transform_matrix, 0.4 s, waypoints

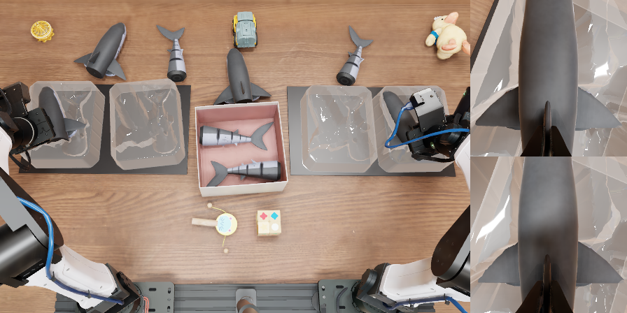R 347 -386 79, 43 -2 -90, 33 -93 17, 5. L 363 444 80, 43 -3 -90, 34 -92 19, 5. Camera 28 38 907, 31 -2 -95, -1 -100 1
right matrix: 0.841 0.327 0.431 0.347 0.369 -0.929 -0.015 -0.386 0.395 0.172 -0.902 0.079; gripper: 0.005
left matrix: 0.840 0.337 0.425 0.363 0.385 -0.923 -0.029 0.444 0.383 0.188 -0.905 0.080; gripper: 0.005

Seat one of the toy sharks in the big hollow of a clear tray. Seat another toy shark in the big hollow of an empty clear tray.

right matrix: 0.841 0.327 0.431 0.346 0.368 -0.930 -0.015 -0.387 0.395 0.171 -0.902 0.079; gripper: 0.028
left matrix: 0.840 0.337 0.424 0.363 0.385 -0.922 -0.030 0.444 0.381 0.189 -0.905 0.080; gripper: 0.028
